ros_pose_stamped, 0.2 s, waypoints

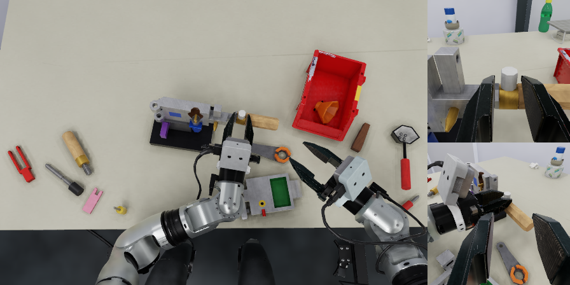R 299 -146 184, 61 78 -12, 78 -62 0, 35. L 375 -40 122, 100 -9 -1, -9 -100 -1, 24. Camera 137 -6 823, 26 2 -97, 8 -100 0
right_pose: {position: {x: 0.2988, y: -0.1465, z: 0.1841}, orientation: {x: -0.674, y: -0.325, z: -0.596, w: 0.290}}
right_gripper: {position: 0.0347}
left_pose: {position: {x: 0.3754, y: -0.0400, z: 0.1224}, orientation: {x: 0.711, y: -0.036, z: 0.702, w: 0.026}}
left_gripper: {position: 0.0238}

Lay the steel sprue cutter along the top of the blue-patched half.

right_pose: {position: {x: 0.2988, y: -0.1464, z: 0.1842}, orientation: {x: -0.674, y: -0.325, z: -0.596, w: 0.291}}
right_gripper: {position: 0.0346}
left_pose: {position: {x: 0.3754, y: -0.0401, z: 0.1244}, orientation: {x: 0.706, y: -0.036, z: 0.707, w: 0.027}}
left_gripper: {position: 0.0244}
